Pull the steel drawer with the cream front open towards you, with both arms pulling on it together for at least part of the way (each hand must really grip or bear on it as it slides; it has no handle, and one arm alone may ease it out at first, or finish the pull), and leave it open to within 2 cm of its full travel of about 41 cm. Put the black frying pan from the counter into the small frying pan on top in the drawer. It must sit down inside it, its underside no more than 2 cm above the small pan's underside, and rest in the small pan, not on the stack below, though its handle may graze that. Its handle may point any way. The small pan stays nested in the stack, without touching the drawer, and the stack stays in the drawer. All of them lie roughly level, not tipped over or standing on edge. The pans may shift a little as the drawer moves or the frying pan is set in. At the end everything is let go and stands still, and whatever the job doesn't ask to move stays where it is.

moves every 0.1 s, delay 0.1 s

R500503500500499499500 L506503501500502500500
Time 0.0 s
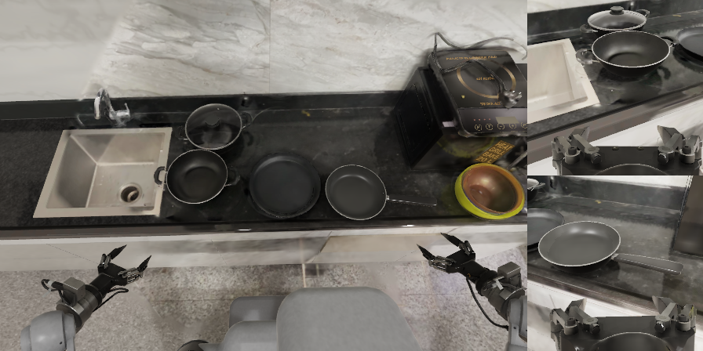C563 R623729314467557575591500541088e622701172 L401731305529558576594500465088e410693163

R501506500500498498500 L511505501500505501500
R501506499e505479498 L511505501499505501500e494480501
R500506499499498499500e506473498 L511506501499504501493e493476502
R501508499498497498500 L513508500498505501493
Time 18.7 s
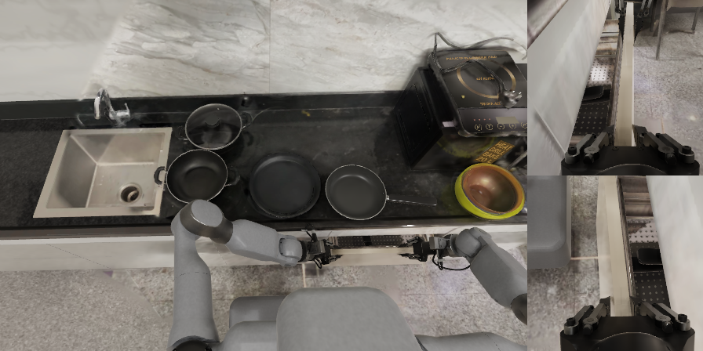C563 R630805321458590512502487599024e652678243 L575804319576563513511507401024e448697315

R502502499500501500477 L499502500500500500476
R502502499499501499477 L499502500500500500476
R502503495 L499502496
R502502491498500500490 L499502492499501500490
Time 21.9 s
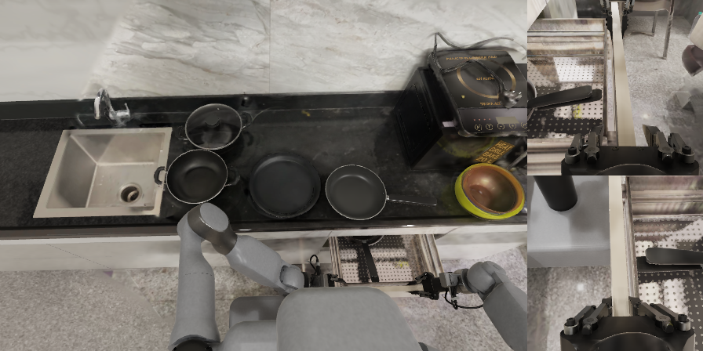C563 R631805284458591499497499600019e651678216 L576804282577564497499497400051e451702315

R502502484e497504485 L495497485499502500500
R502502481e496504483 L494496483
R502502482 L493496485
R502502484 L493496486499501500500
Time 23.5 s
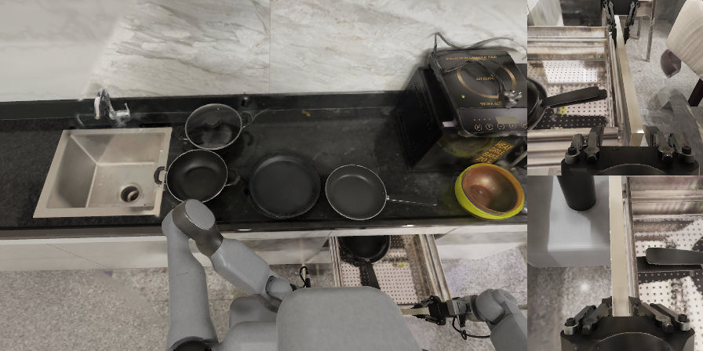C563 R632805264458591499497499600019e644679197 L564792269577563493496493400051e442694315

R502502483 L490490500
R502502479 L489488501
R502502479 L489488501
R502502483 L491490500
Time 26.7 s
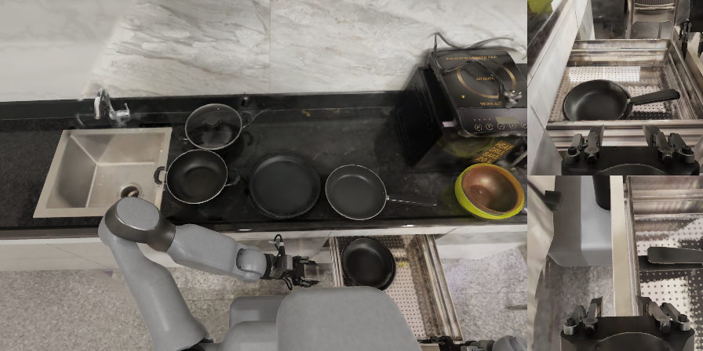C563 R633803235459591499497500600044e630677176 L545770293577564501502499400051e417666304

R499490499e493502492
R499490502
R499487503
R500485502501500500500
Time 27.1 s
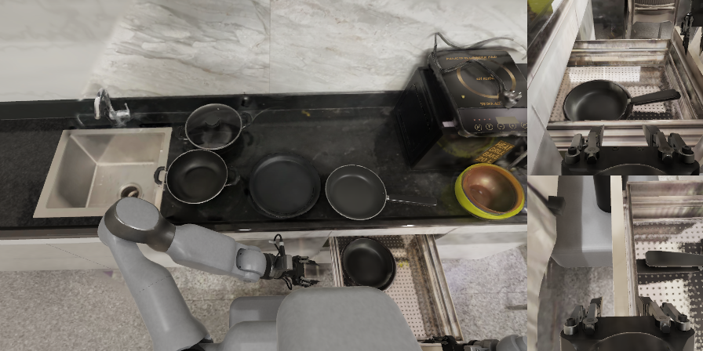C563 R633799235458591498497500600044e628677173 L545770294577564502503499400051e416666304

R500485501e491501491
R500485500e491503491
R500486504
R500487506502500500495
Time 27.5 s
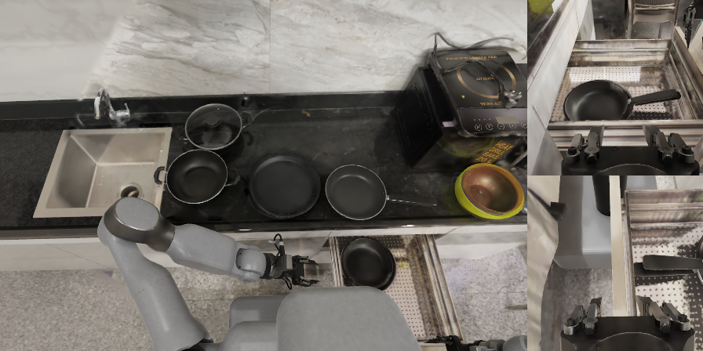C563 R633793236458591499497499600044e626676171 L545770294577564502503500400051e416666304

R501488507502501500495
R501489508
R501489508501500500500
R500489508e498501498
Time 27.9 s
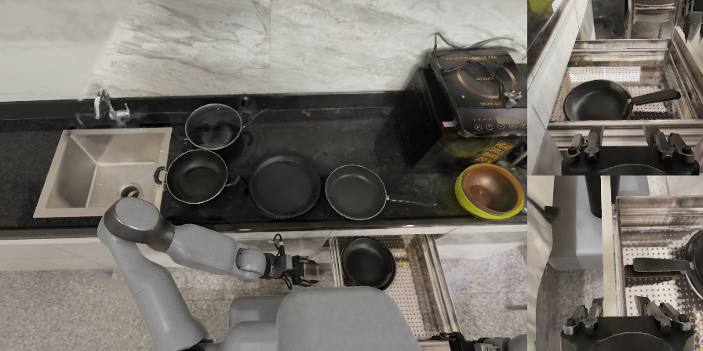C563 R633788239458591502498497600040e625674171 L545770294577564502503500400051e416666304

R500488508501500500500e498502498
R500488511503500500500
R501491507
R501492506501500500494
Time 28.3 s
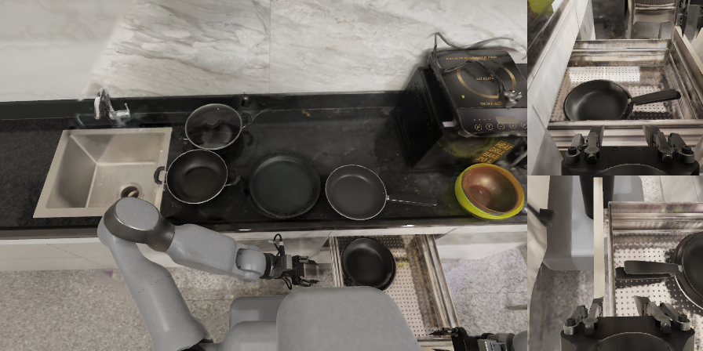C563 R634784243458591504498494600040e625674170 L545770294577564502503499400051e416666304

R500491508501501500494
R500490510502501499495
R500490510
R500490509502500500500
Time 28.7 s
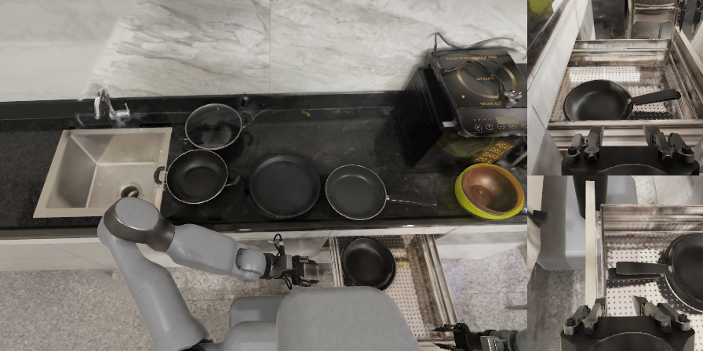C563 R634780247459591507500492600034e625674170 L545770294577564502503500400051e416666304

R501490510
R501490509501500500500
R501492508
R500493507501500500495
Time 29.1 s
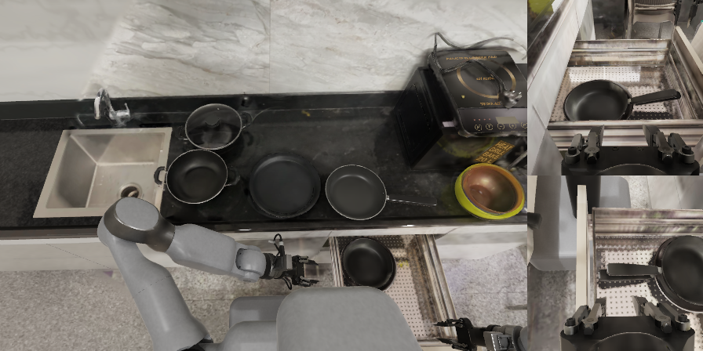C563 R634776250459591509500490599034e625673171 L545770294577564502503500400051e416666304

R500493507502500500495
R500494506
R500494505
R500494505501500500500
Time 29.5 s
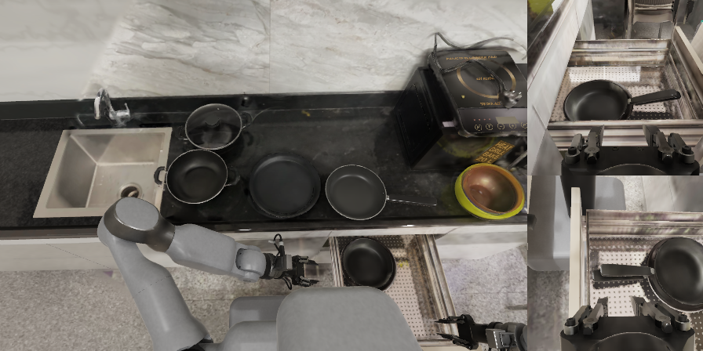C563 R634773253459591511500488599029e625673171 L545770294577564502503500400051e416666304

R500495505
R500496504
R500496504
R500497504
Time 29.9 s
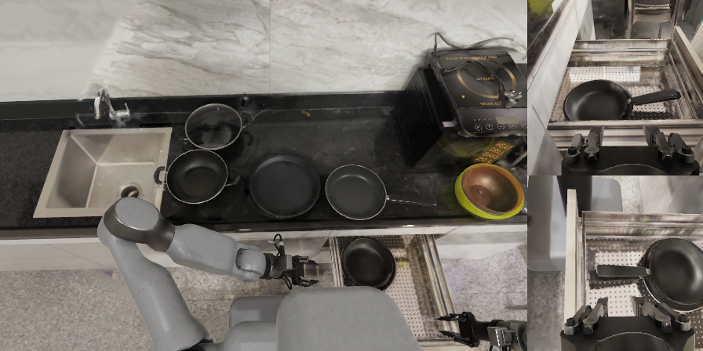C563 R635771255459591512501487599029e625672171 L545770294577564502503500400051e416666304

R500497503501500500500e500503499
R500497503e499504498
R500496504
R500496504
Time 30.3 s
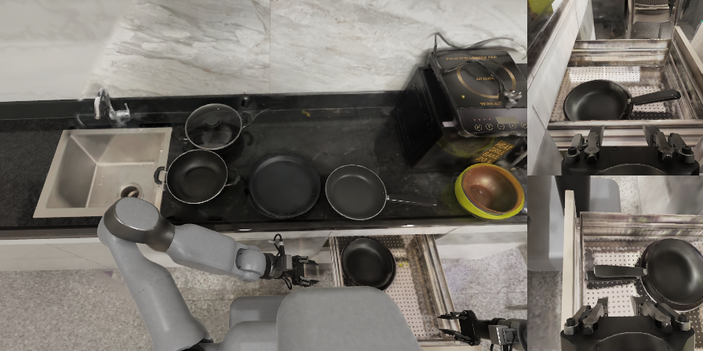C563 R635770256460590513501486599029e626673171 L545770294577564502503500400051e416666304

R499497504
R499497504501500500500
R499497504
R500496504
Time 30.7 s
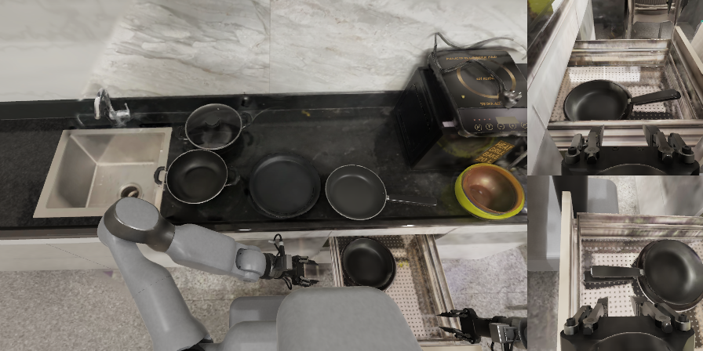C563 R635769258460590514501485599029e626673171 L545770294577564502503500400051e416666304

R500497504
R500499502
hold
hold
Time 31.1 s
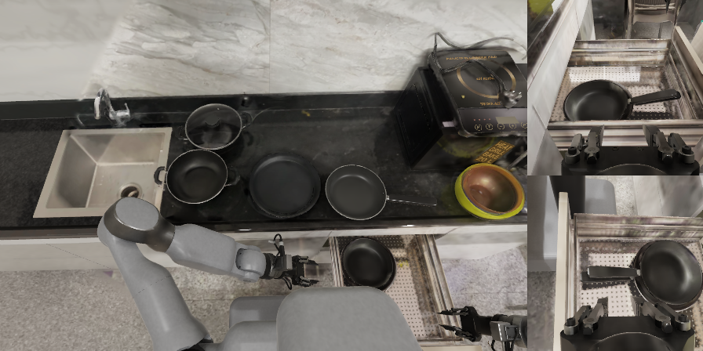C563 R635768259460590514501485599029e626673172 L545770294577564502503500400051e416666304

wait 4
R498497505502499499500
R496495510503497499500
R495494513503497499500
R495494514503497499500
R494493514503497499500
